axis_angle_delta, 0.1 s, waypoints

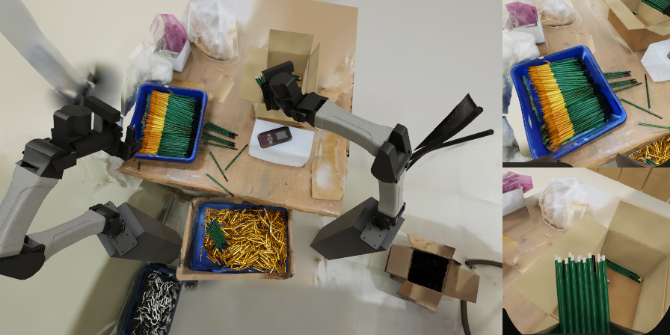R 418 -99 193, 83 23 -51, 33 -94 11, 53. L 212 354 265, 63 -40 -66, -54 -84 0, 74. Camera -164 3 1000, 36 -1 -93, -2 -100 1

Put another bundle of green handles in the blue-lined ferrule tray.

right position: -7.9 2.1 3.4; rotation: 0.46 -0.25 0.85 6.6; gripper: 1.3
left position: 0.0 0.0 0.0; rotation: 0.28 -0.96 0.08 0.4; gripper: 7.4
